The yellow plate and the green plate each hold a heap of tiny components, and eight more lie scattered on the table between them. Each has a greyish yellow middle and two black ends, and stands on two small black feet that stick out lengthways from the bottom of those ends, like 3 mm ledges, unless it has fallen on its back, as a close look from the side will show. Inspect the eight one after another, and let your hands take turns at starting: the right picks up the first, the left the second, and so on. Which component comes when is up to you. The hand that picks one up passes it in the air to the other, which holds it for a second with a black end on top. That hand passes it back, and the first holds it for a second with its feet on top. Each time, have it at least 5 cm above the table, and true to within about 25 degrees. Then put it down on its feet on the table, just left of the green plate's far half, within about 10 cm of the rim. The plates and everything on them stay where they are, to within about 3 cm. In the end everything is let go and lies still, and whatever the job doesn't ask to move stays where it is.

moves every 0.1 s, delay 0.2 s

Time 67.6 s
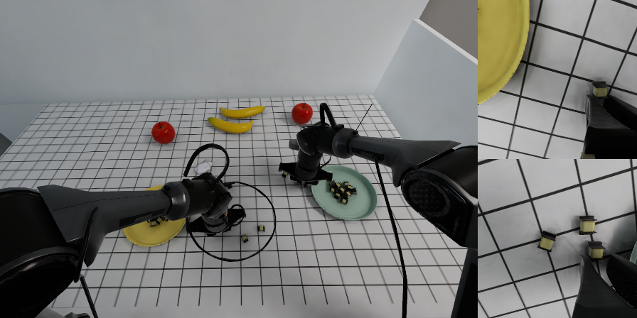C551 R546642338504599514596500471024 L483643303495599513596501527012

R499464493500517507517 L510475506507509496490
R498468491499521509517 L521462512514519492490
R497473490499523510507 L536464520523532488490
R497475489498524510500 L548473525530541486490
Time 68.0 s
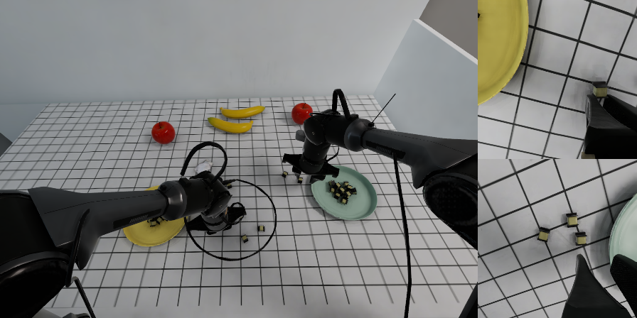C551 R547631337501599514589506455040 L486636306502598522598494517012

R498477488498524510500 L557481526534546484490
R499478485497524510500 L561483525535547484490
R498479485496523510500 L565480523536547483490
R498479485496523510500 L567481521536546482490
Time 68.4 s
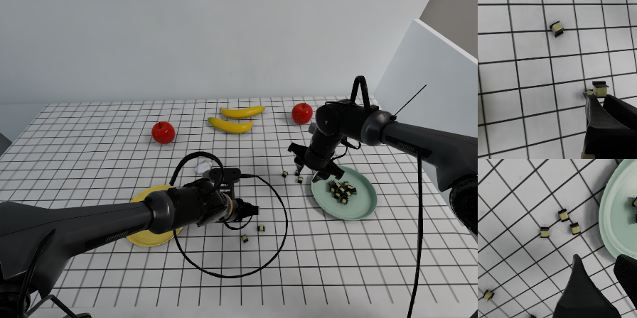C551 R547625334495599514575513435040 L500631315530584544594481471012

R498479485496523510500 L566481518536545481490
R498479484495523510500 L564480516536543479490
R497479484495523510500 L563478512537541476490
R497479484495523510500 L563474510538539472490
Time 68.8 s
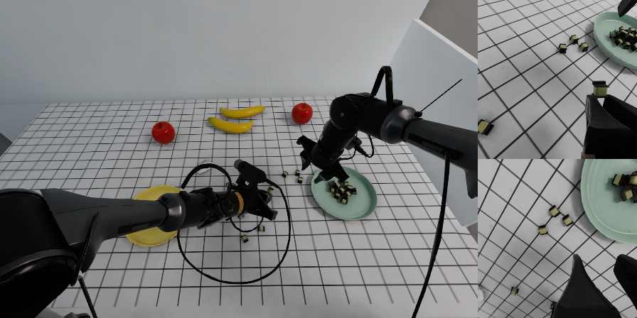C551 R547618330489598513551517416040 L525628322574552544557488419012

R496481484495523511500 L552473508534533472490
R496482485494522511500 L542475505530527474490
R495492488494518509500 L526480502521518481490
R493502490495514507500 L515485501514510488490
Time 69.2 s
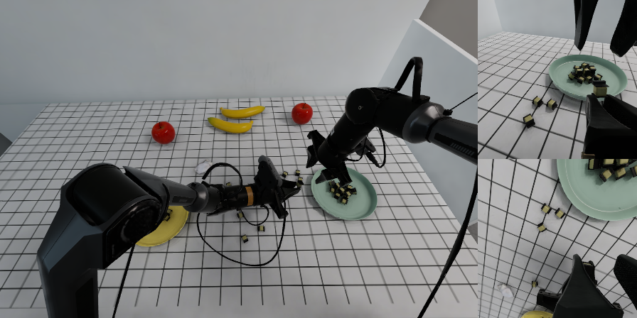C551 R547614327483598513529518406040 L540623326595518526525506403012

R493509493496508505500 L506489501507504493490
R493510497498504503500 L503491502504502496490
R493506500 L501493502503501497490
R494504500 L501493502502500498490
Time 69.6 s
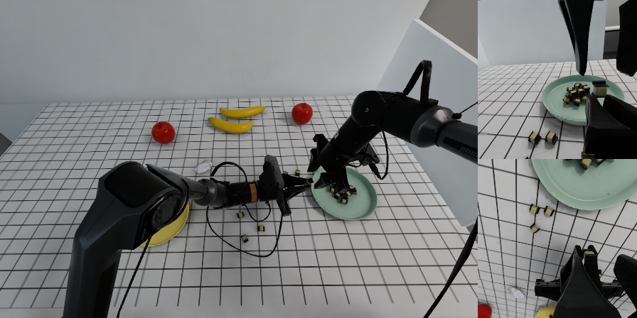C551 R547616324480597511517514402040 L544622325598507518517513402012

R494502499 L501494502
R494501498 L501494502
R494501498 L501494502
R494501498 L500495503
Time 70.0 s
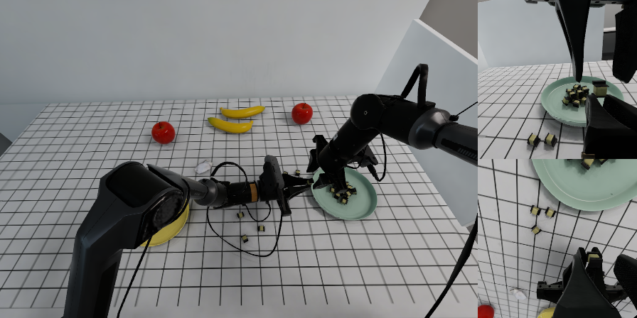C551 R547617324480597511516514402040 L544621325598506518517514402012

R495501498 L500496502
R496501499 L500497502
R497500499 L500498501
R498500499 L500498501
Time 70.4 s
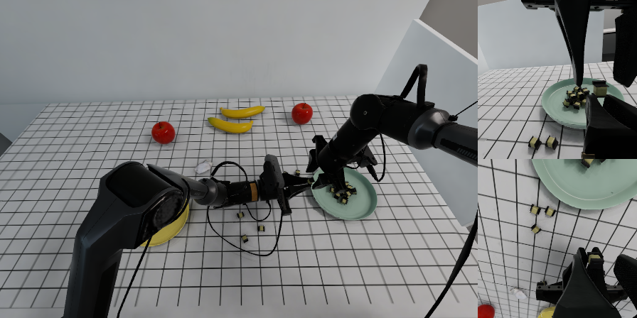C551 R546617324479597511516514402040 L544621325598505518517514402012

hold
hold
hold
hold
